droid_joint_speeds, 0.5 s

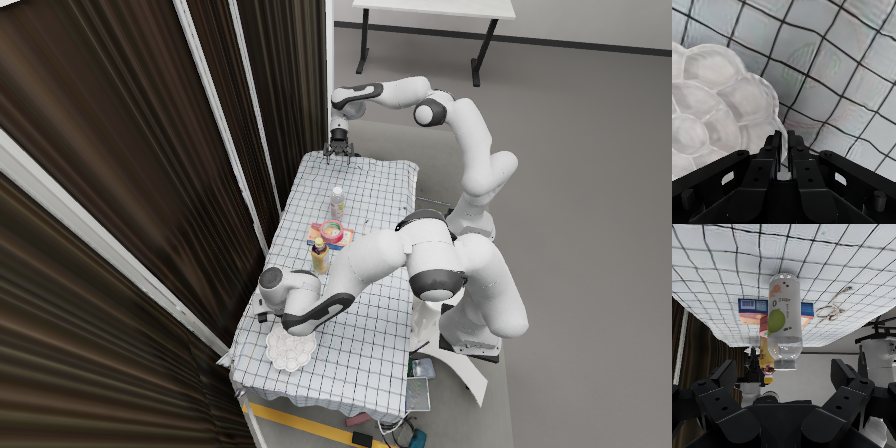R joints -37 51 18 -72 35 82 4, 620 -326 192, -20 86 -47, -97 -23 0, 85. L joints 17 34 -4 -107 4 140 -64, 620 396 70, -1 0 -100, 49 -87 -1, 6. Camera 346 715 1164, 16 -57 -80, -97 -26 0

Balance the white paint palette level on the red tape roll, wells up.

[0.00, 0.00, 0.00, 0.00, 0.00, 0.00, 0.00, 0.00, -0.13, -0.42, -0.04, -0.56, -0.04, 0.13, -0.17, 1.00]
